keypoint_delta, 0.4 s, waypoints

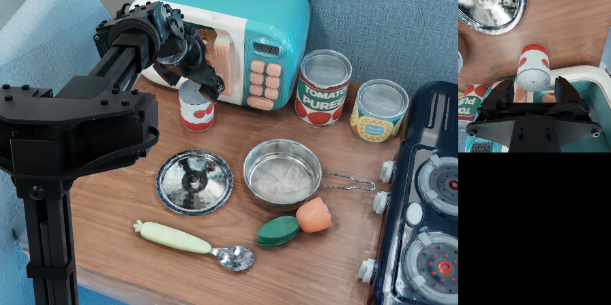R -46 551 488, 22 93 30, -83 2 56, 52. Camera 627, 0 82 57, 100 0 0

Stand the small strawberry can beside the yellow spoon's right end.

R502538497499499504499498504
